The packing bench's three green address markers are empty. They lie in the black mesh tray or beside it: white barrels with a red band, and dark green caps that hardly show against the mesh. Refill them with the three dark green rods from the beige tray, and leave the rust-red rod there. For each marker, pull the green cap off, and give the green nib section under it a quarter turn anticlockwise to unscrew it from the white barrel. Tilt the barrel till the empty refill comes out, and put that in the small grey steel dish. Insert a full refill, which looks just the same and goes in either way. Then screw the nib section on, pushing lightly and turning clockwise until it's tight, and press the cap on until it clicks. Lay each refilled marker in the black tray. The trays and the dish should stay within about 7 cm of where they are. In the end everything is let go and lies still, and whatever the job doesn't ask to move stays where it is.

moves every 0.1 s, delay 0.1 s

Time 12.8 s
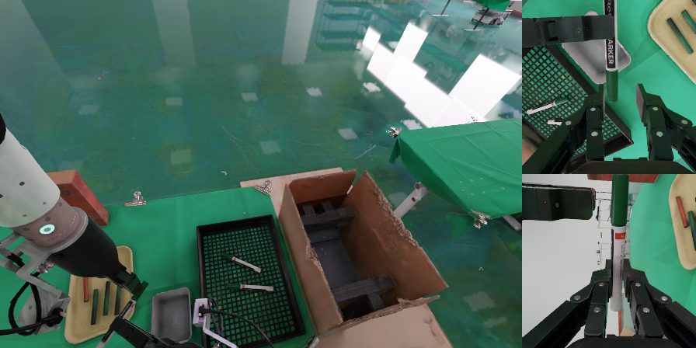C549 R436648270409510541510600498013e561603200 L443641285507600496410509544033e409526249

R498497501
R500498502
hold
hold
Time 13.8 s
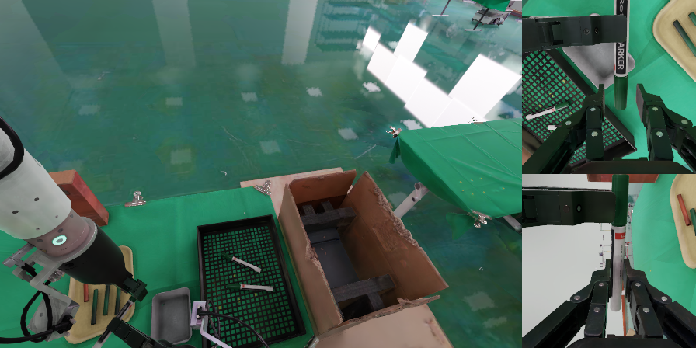C549 R436647270410509542508600496013e560604199 L444647284507600495410509544033e409528249

L501505500
L501502501501499499467
Re503500504 L501501501501499499467
Re503500504 L500500501500500500480
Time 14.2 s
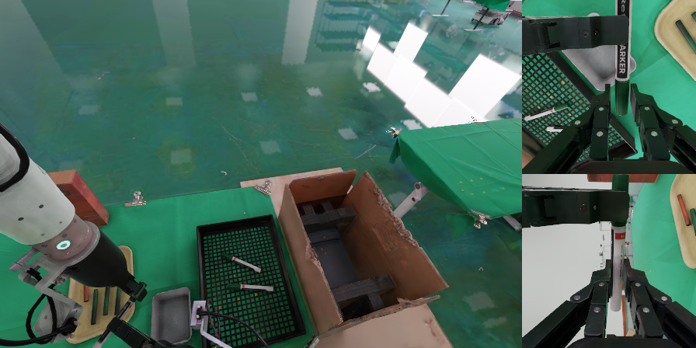C549 R436647270410509542508600496013e560604199 L445649284508600496410509543017e409530249

L501500501500500500488
L501500500500500500488
L501500500500500500488
R500499500501500500520
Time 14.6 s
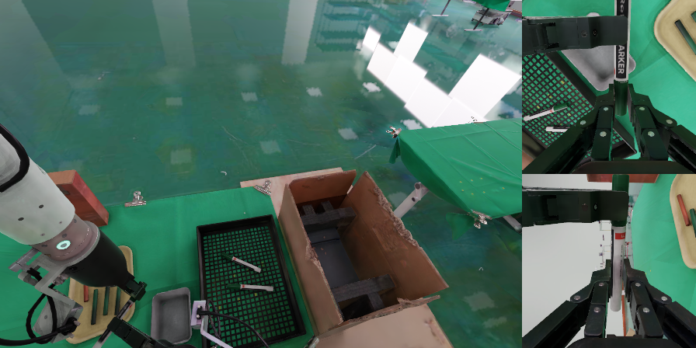C549 R436647270410509542509600496013e561604200 L445649284508600496410509543013e409530249

R500500499501500500520
R500500499500500500515
hold
hold
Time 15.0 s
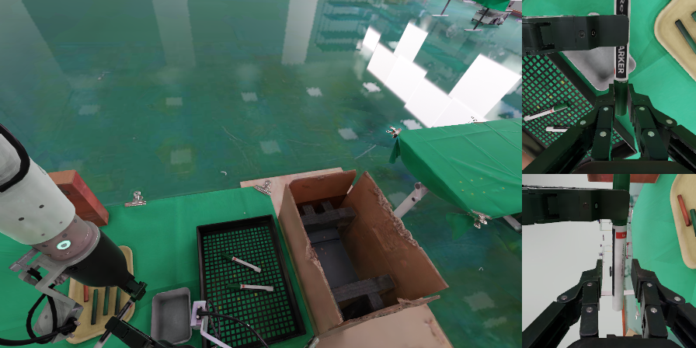C549 R436647270410509542509600497030e561603200 L445649284508600496410509543013e409530249

hold
hold
R514499494
R527498488
R534500486
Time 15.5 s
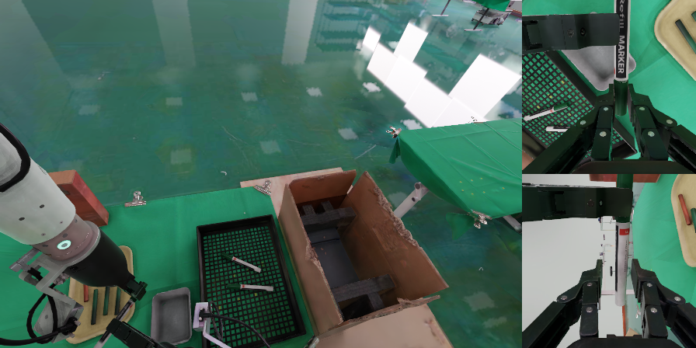C549 R439646268410509542508600497030e564603198 L445649284508600496410509543013e409530249

R534498487 L500500500499485500490
R534497487 L500500500498469501490
R534498487 L499500500497467501490
R535498493504500498500 L499499500497467501490
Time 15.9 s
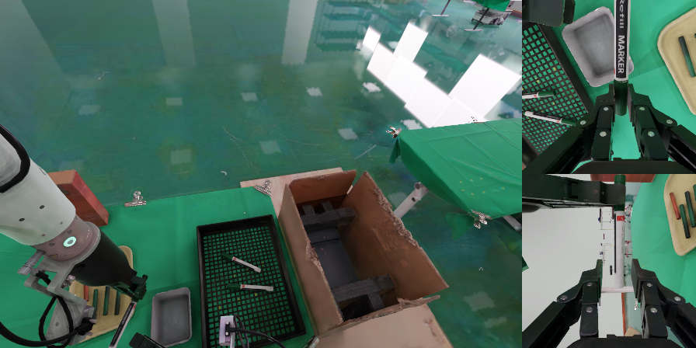C549 R452645262410509542508600497030e574599193 L445649284508600496401509514013e409530249

R537498498508500497500e525489501 L499499500497464502490
R534497501508500497500e522490503 L500499500498468502490
R528500508510499495500 L500499501498462501490
R524499516514499493500 L500500501497455501490
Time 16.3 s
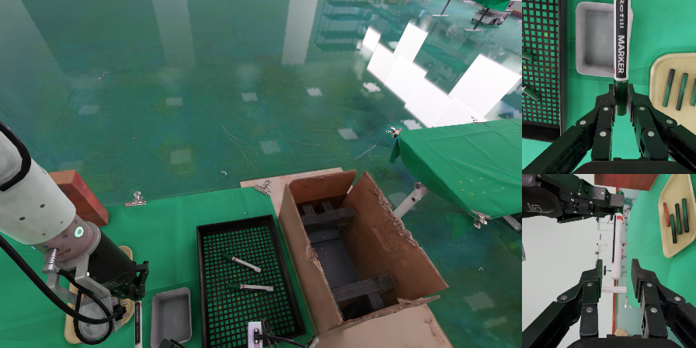C549 R466644261410509542513599507030e583596192 L445649283508600496408506460013e409529249

R515499513510499495500 L498500501498473501490
R511500512509499496500 L499499501498477501490
R510500513510499496500 L500499500497469501490
R510499515510499496500 L500499501498471501490
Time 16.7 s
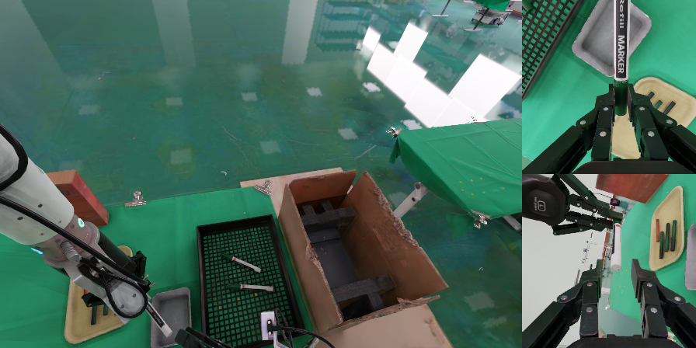C549 R472644266410509543520595522030e585595195 L445649283508600496439502421013e409529249

R505499509506499497500 L499500501499483501490
R498499507 L500500500500496500490
R494500505502500500500
R492500505
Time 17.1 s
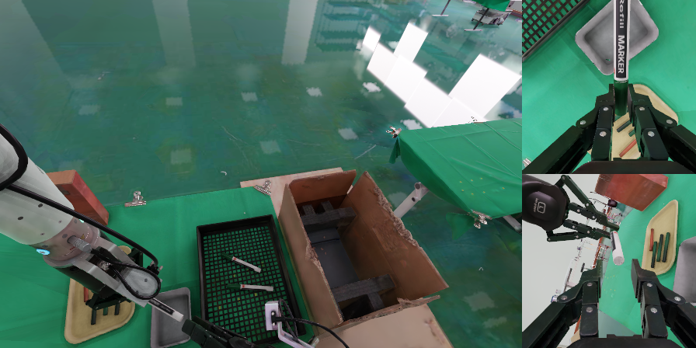C549 R474645270410509543523593529030e585595198 L445649283508600496456500410013e409528249

R491500503
R492499504501499499500
R493501503
R494499503
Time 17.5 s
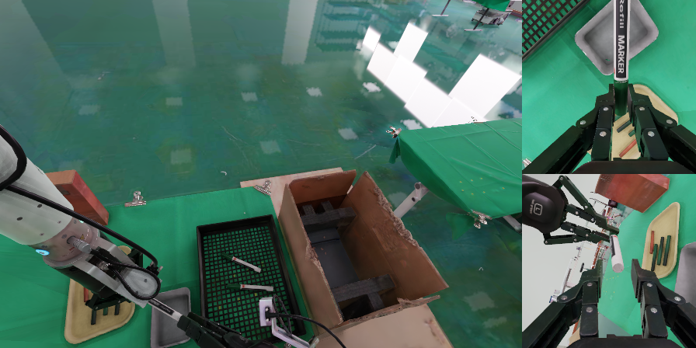C549 R471645272410509543524592530030e584596199 L445649283508600496456500410013e409528249

R496500501
R497499500
R498499500
R498499500
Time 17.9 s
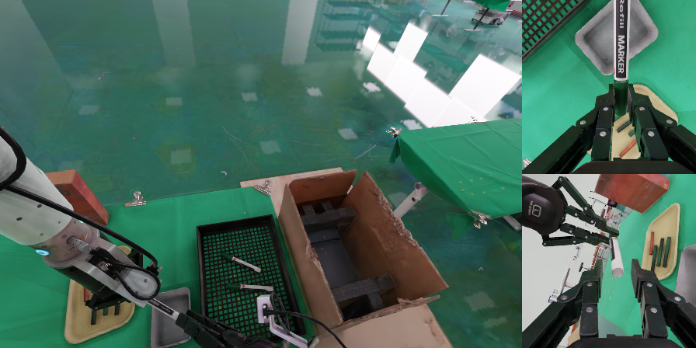C549 R470645272410509542524592531030e583596200 L445649283508600496456500410013e409528249

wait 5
R492500501
R485500503
R487499503
R493500503
R498501502500500500469
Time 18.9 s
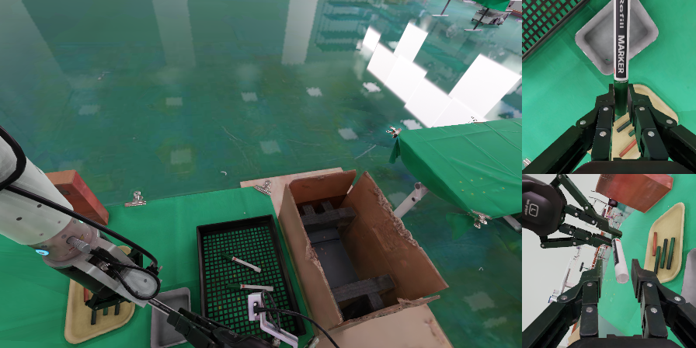C549 R466645274410509542524592531030e581597201 L445649283508600496456501410013e409528249

R500501501500500500469
R500501500500500500481
R500500499500500500487
R500500499500500500487
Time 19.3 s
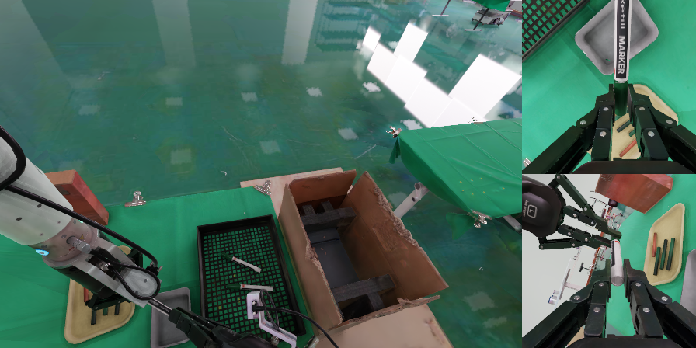C549 R465645274410509542524592531013e580597201 L445649283508600496456501410013e409528249

R500500500500500500487
L494500503
L489501505
L477502510
L469503513
L481503506
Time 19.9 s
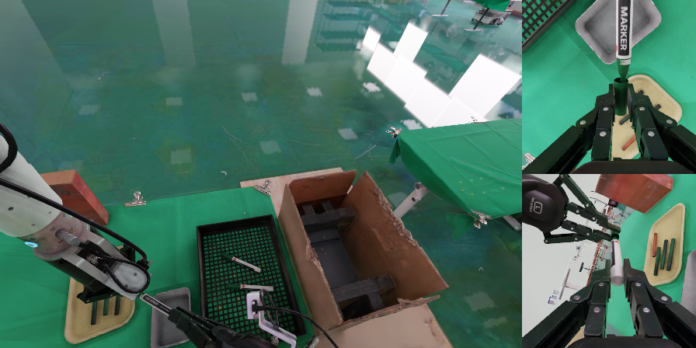C549 R465645274410509542524592531013e580597201 L438649287508600497455501411013e408529249

L488514496499500501490
L486525491499503501490
L480528490
L485525484500502502490
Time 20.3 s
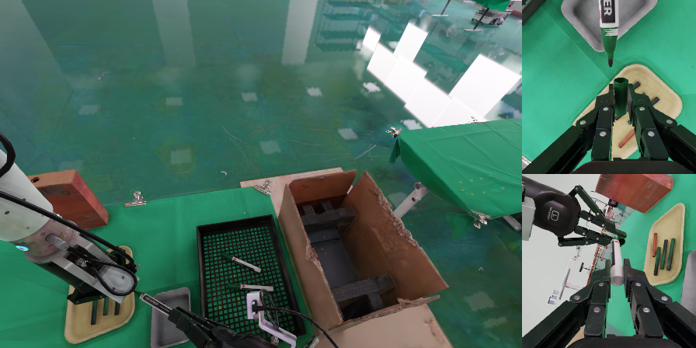C549 R465645274410509542524592531013e580597201 L432656286507600496454500411013e406533247

L489524477500504503490
L492525474499506503490
L493516484499504502490
L494516483500503501490
